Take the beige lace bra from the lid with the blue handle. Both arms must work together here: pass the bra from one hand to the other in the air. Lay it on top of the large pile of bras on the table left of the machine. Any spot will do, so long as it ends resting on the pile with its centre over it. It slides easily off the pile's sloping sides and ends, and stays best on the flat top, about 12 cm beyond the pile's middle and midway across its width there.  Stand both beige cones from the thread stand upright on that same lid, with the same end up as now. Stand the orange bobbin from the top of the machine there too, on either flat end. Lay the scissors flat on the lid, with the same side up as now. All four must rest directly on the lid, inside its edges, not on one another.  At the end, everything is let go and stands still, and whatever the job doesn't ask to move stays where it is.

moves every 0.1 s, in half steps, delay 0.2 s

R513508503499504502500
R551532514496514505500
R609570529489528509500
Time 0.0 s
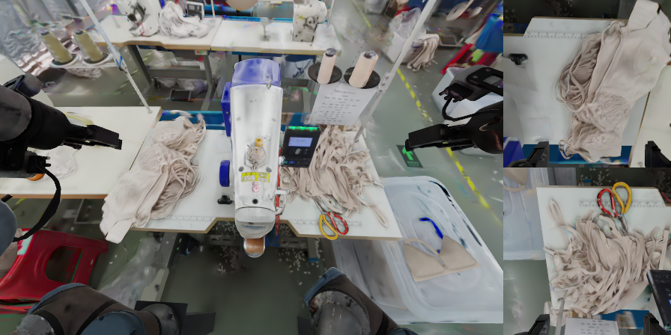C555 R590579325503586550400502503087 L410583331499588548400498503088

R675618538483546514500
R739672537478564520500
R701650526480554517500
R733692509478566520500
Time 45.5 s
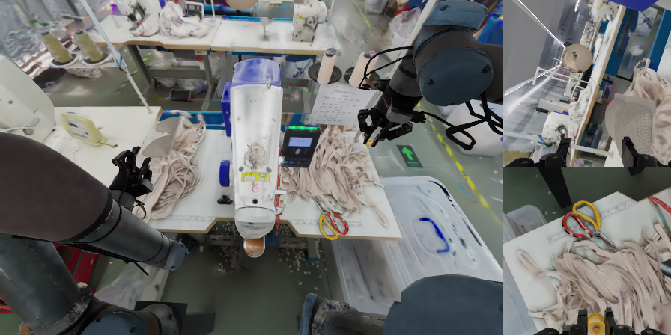C555 R591614355501600501411500546018 L401627364497511599526596491050

R702680456
R655640458
R691680423
R642638434
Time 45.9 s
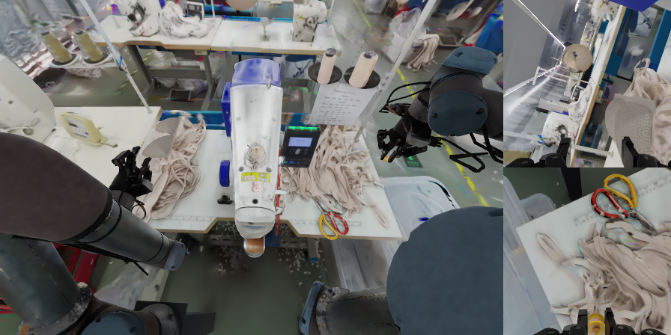C555 R613633353501600501411500546018 L401627364497511599526596491050

R670674395
R626634413
R645664374
R649686335
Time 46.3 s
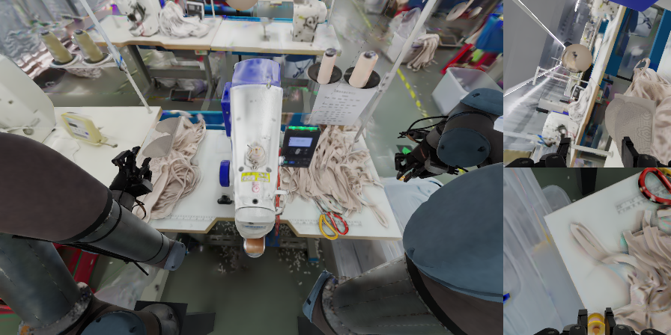C555 R634654342501600500411500546018 L401627364497511599526596491050

R619654359
R613666329
R594666307
R568630342
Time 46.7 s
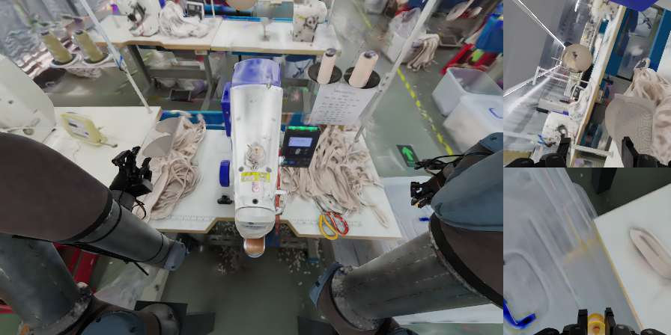C555 R649671327501600500411500546018 L401627364497511599526596491050

R553632325
R534628320
R521626311
R504618315
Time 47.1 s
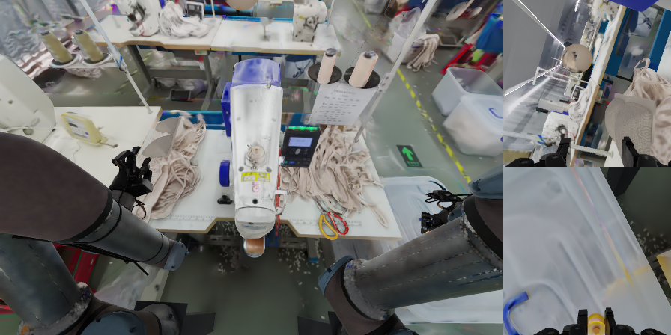C555 R658688307501600500411500546018 L401627364497511599526596491050

R491602330499498502490
R481582355
R476562386
R477542418
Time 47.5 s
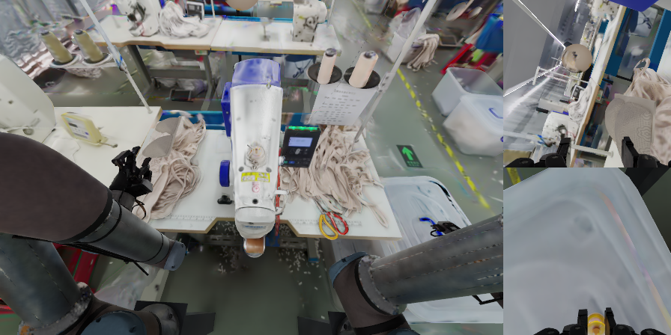C555 R659703283501600500411500545018 L401627364497511599526596491050

R483526449
R488516471
R492510485
R494506492
